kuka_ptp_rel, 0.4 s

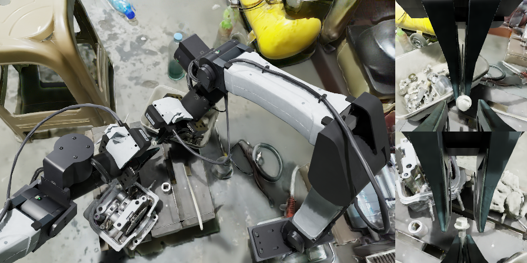R joints 27 109 85 -63 -51 -87, 260 -29 139, -34 70 -63, 90 43 0, 4. L joints -43 80 33 21 20 9, 249 -1 140, 38 -83 -40, -91 -42 1, 26. Camera 57 -2 716, 33 -18 -93, -21 -97 11

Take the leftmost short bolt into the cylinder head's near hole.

R: PTP_REL {A1 -0.02, A2 -0.26, A3 -0.21, A4 0.05, A5 -0.22, A6 -0.18}
R: GRIP(0.0)
L: PTP_REL {A1 -0.18, A2 -0.60, A3 0.27, A4 -0.82, A5 -0.21, A6 -0.11}
L: GRIP(26.3)
